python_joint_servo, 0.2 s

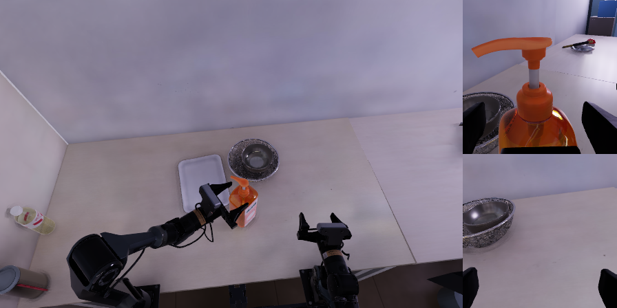R joints 3 -2 2 8 21 -2, 179 -303 171, 96 -3 -29, -7 -99 -12, 101. L joints -46 90 -32 17 -51 -5, 254 -46 230, 49 -87 -8, -87 -49 1, 85. Camera -102 -15 999, 56 -3 -83, -9 -100 -3
right.servo_j([0.045, -0.038, 0.027, 0.145, 0.366, -0.033])
right.gripper.move(0.101)
left.servo_j([-0.796, 1.573, -0.566, 0.295, -0.887, -0.086])
left.gripper.move(0.085)

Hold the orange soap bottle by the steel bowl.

left.servo_j([-0.817, 1.620, -0.631, 0.262, -0.850, -0.063])
left.gripper.move(0.079)
